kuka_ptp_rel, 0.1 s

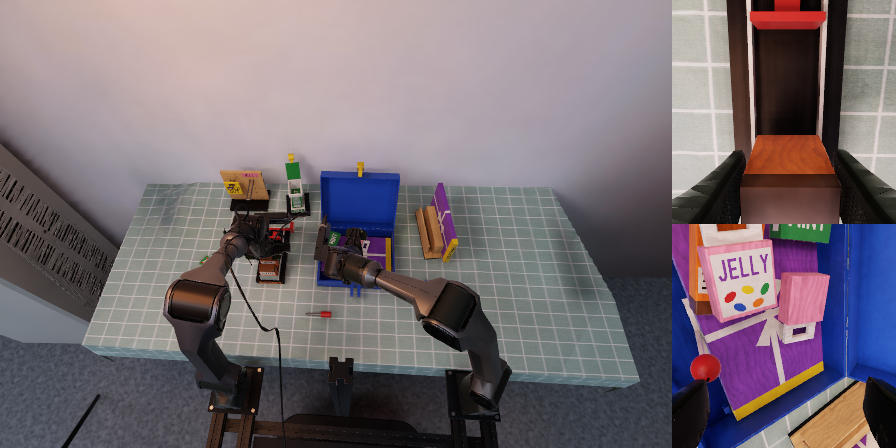R joints 57 115 -86 -37 63 -3, 325 -6 121, 50 -21 -84, 83 -16 53, 81. L joints -8 100 -62 -3 48 -8, 332 242 86, 13 -1 -99, 0 -100 1, 44. Camera -126 20 1053, 50 3 -86, 2 -100 -2

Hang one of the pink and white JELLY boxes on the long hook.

R: PTP_REL {A1 -0.59, A2 0.52, A3 -1.02, A4 0.91, A5 0.46, A6 2.94}
R: GRIP(81.6)
L: GRIP(39.2)
